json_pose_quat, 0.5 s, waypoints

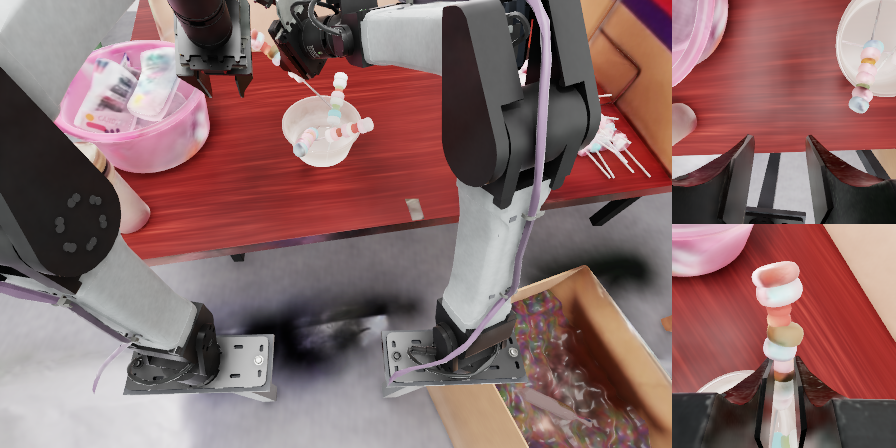R 489 65 176, 53 74 -41, 85 -45 28, 15. L 355 146 226, 48 9 -87, 6 -100 -7, 43. Camera -83 -3 566, 50 -3 -87, -3 -100 1
{"right": {"position": [0.489, 0.065, 0.176], "rotation": [0.168, -0.678, -0.497, -0.514], "gripper": 0.015}, "left": {"position": [0.355, 0.146, 0.226], "rotation": [0.042, -0.967, -0.018, -0.251], "gripper": 0.043}}

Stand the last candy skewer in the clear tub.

{"right": {"position": [0.483, 0.085, 0.179], "rotation": [0.186, -0.644, -0.517, -0.532], "gripper": 0.013}}
